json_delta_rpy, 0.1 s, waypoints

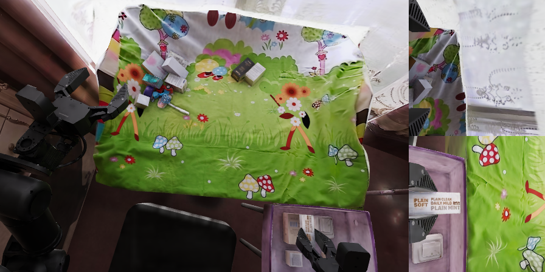R 224 -399 151, 50 8 -86, 18 -98 1, 34. L 487 237 351, 96 -13 -26, -14 -99 -2, 108. Camera 243 -72 856, 27 6 -96, 25 -97 1

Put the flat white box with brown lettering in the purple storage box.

{"right": {"position": {"x": -3.7, "y": 0.1, "z": -42.2}, "rotation": {"roll": 0.4, "pitch": 0.5, "yaw": -0.2}, "grip": 0.13}}
